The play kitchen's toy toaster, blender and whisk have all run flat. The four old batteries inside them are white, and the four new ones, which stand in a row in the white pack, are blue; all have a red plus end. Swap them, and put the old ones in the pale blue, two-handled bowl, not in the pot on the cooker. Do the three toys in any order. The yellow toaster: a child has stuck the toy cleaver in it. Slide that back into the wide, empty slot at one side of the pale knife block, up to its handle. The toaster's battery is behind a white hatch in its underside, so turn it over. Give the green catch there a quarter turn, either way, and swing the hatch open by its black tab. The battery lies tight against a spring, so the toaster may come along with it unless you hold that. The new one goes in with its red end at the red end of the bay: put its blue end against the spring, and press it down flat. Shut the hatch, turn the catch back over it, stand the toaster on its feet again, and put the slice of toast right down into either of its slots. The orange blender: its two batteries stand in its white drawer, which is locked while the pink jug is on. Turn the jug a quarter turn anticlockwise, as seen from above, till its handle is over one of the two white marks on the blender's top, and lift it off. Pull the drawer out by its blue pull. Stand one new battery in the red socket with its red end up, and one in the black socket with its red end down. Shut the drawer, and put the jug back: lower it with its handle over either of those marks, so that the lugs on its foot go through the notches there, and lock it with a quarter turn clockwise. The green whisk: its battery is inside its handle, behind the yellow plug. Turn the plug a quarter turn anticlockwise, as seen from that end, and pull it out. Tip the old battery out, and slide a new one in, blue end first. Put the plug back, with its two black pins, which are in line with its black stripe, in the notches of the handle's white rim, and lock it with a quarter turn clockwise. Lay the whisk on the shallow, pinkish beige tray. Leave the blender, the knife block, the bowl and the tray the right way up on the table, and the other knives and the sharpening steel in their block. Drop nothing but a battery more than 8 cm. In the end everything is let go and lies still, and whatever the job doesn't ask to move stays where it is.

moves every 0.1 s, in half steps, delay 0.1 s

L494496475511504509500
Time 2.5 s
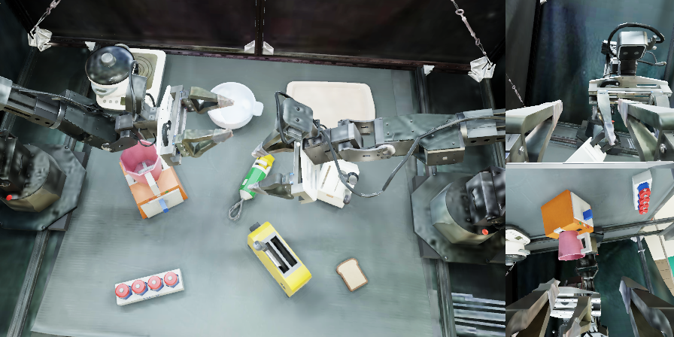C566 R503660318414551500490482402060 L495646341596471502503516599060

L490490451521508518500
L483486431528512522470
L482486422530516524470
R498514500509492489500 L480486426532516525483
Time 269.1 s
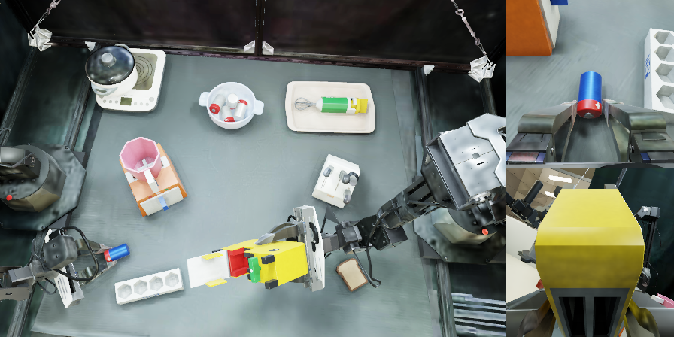C566 R506674288406476475486461591048 L430717297575556536456501590025

L500514498
L500500500
L500500500500500500490
L500500500
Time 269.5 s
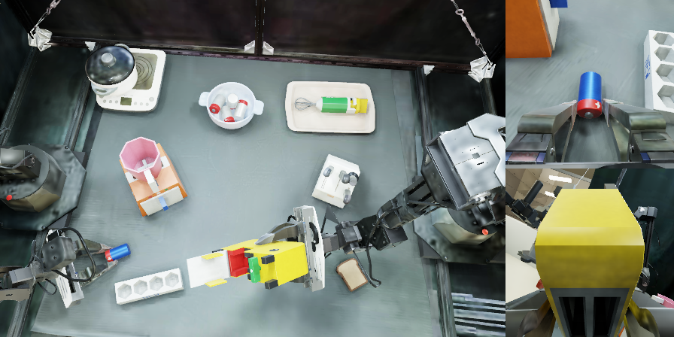C566 R506674288406476475486461591048 L430717297577554536457502590025

hold
L500500500500500500518
L500500500500500500518
L500500500500500500515
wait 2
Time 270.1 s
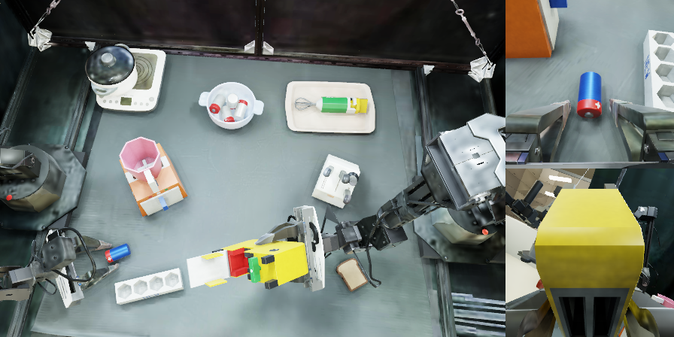C566 R506674288406476475486461591048 L430717297577554535457502590042

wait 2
L498498502493502515500
L498496502486502531500
L500494502481502539500
L502496504481500541500
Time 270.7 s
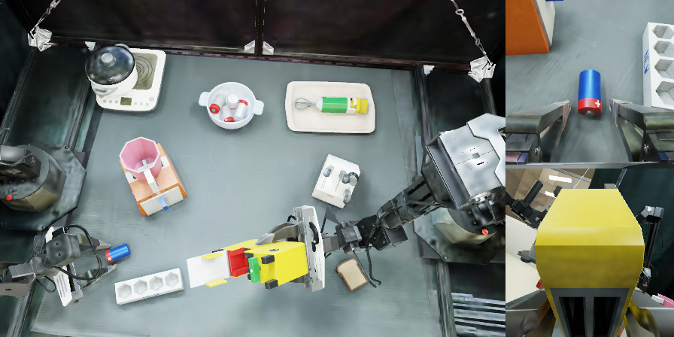C566 R506674288406476475486461591048 L430716297569566530459501591042

L502496500479500541500
L504498500479498541500
L504498498477498540500
L504500498477496540500
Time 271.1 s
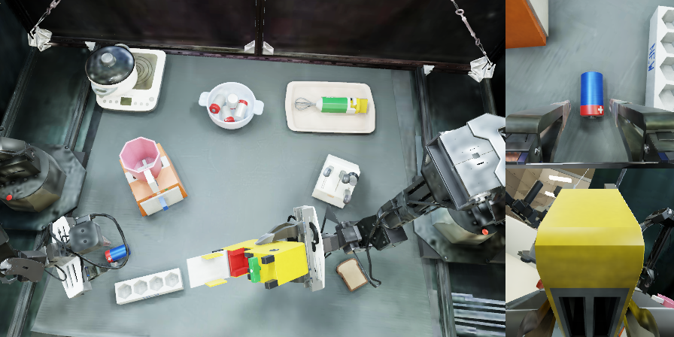C566 R506674288406476475486461591048 L430716298553582523461500592042

L504498494477496540500
L507498492477494540500
L511494487475494540500
L513492485475492538500
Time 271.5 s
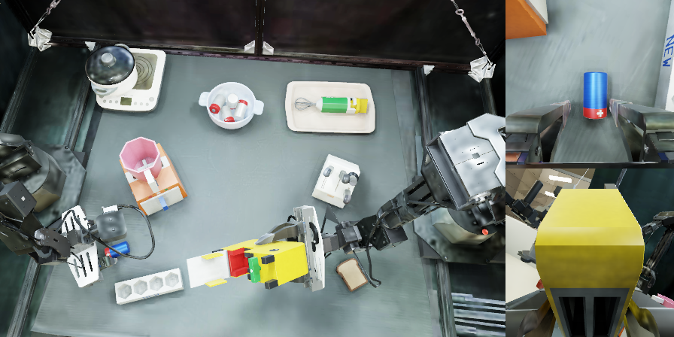C566 R506674288406476475486461591048 L429717300529595514462498592042

L515492485473492538500
L517492483475492538500
L519494485475490538500
L519494487477492538500
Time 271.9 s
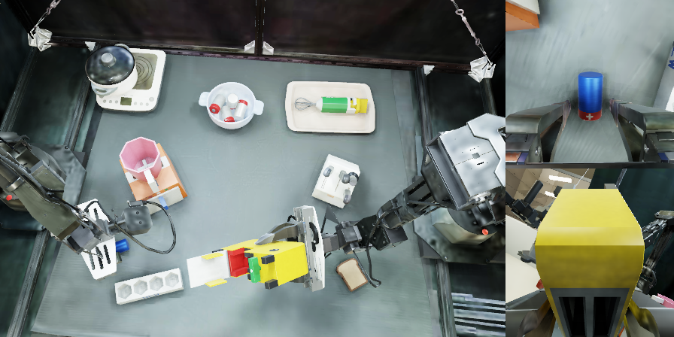C566 R506674288406476475486461591048 L429716300503600503462499592042

L521496488477492536500
L521498490477494536500
L521498490484494523500
L521496490491494507500
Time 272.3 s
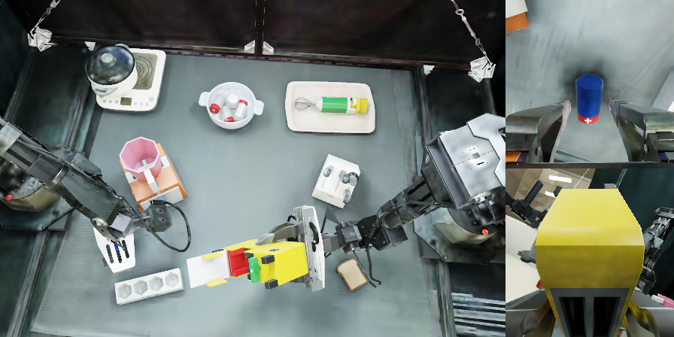C566 R506674288406476475486461591048 L429717300476597491460499592042

L519494489
L519494491
L521494492496500494500
L521494492496500494500
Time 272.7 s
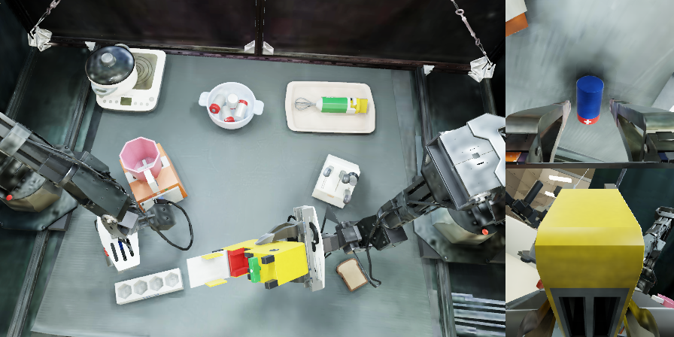C566 R506674288406476475486461591048 L429717299475596490459499591042

L515496493
L510498497
L506498498
hold
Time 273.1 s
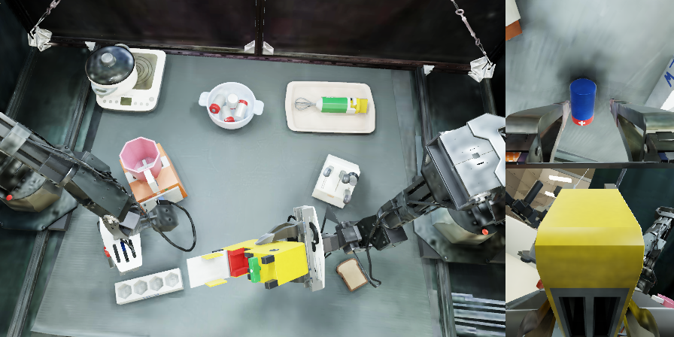C566 R506674288406476475486461591048 L431716298477597489459501591042

hold
hold
L502500500500498500460
L500502500500500500460
L500500500500500500473
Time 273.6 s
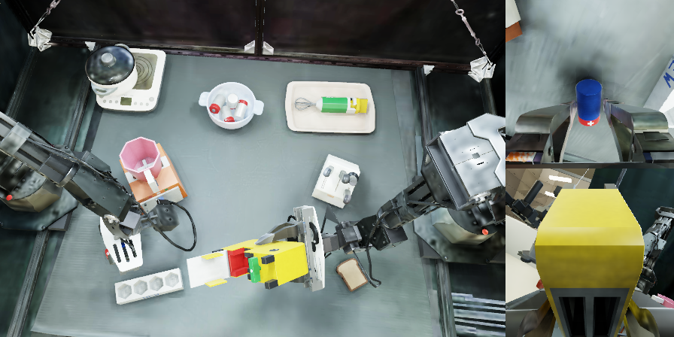C566 R506674288406476475486461591048 L432716298477597489459501591027

L500500500500500500476
L498500500500500500476
L500500500500500500476
L504464494502504496490
L511424489503506492490
L534402480509514487490
